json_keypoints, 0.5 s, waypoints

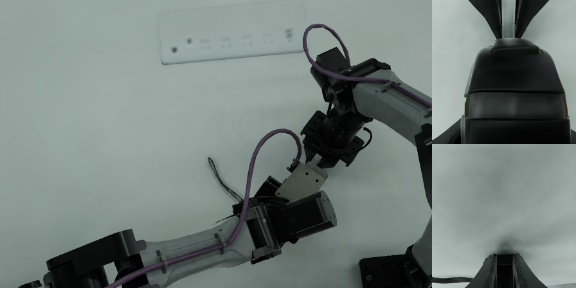R 218 -178 21, -36 30 -88, -67 -74 3, 12. L 156 -120 40, 37 -33 -87, -66 -75 1, 48. Camera 48 24 1053, 21 -2 -98, -10 -100 0
{"right": {"points": [261.2, -213.6, 127.4, 228.8, -165.8, 21.0, 207.0, -189.7, 21.8]}, "left": {"points": [111.7, -79.6, 144.3, 133.4, -144.9, 40.3, 178.3, -94.4, 39.9]}}

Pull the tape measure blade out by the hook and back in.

{"right": {"points": [247.1, -202.6, 128.6, 214.4, -153.7, 22.8, 193.2, -177.0, 23.3]}, "left": {"points": [111.6, -79.7, 144.4, 147.7, -128.8, 40.3, 163.9, -110.6, 40.2]}}
